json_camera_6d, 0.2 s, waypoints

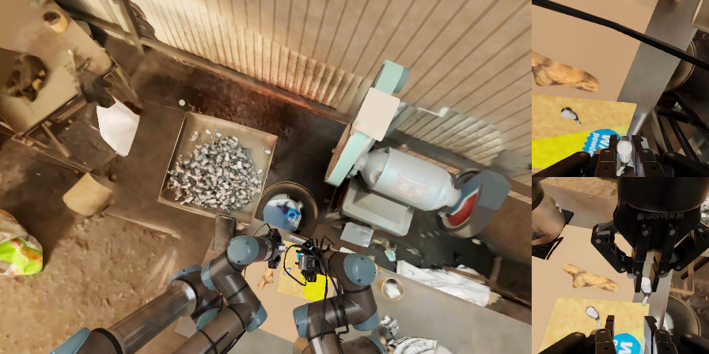R 117 278 1047, -41 14 90, 8 -98 18, 35. L 55 255 1091, 40 19 90, 3 -98 20, 18. Camera 1234, 1 -21 -98
{"right": {"position": [0.117, 0.278, 1.047], "rotation": [-0.909, -0.146, -0.391, 0.078, -0.980, 0.185], "gripper": 0.035}, "left": {"position": [0.055, 0.255, 1.091], "rotation": [-0.918, 0.050, 0.394, 0.030, -0.980, 0.196], "gripper": 0.018}}

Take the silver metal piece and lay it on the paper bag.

{"right": {"position": [0.106, 0.282, 1.073], "rotation": [-0.909, -0.149, -0.389, 0.084, -0.980, 0.178], "gripper": 0.034}, "left": {"position": [0.074, 0.282, 1.087], "rotation": [-0.915, 0.080, 0.395, 0.003, -0.978, 0.207], "gripper": 0.000}}
